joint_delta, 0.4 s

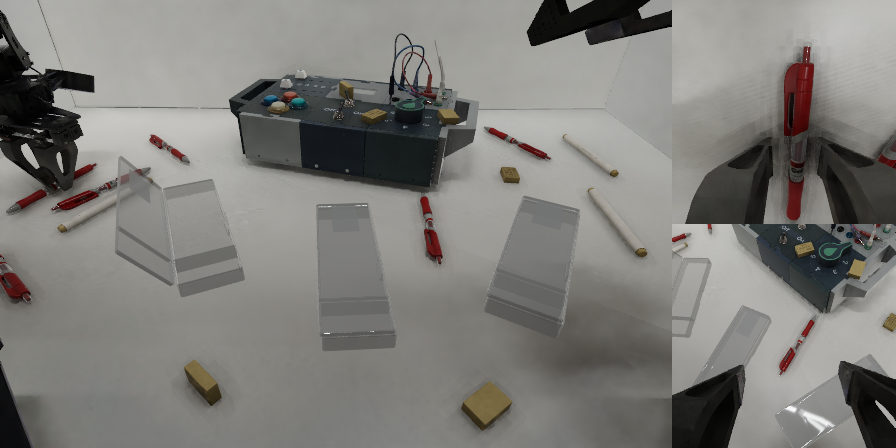R joints 30 -53 63 3 33 2, 212 -163 255, 60 41 -69, 49 -87 -9, 68. L joints 18 35 8 -1 45 39, 419 428 17, 2 0 -100, -35 -94 -1, 27. Camera -104 13 312, 81 0 -59, -1 -100 0

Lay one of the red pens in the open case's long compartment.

L501503506499501503501
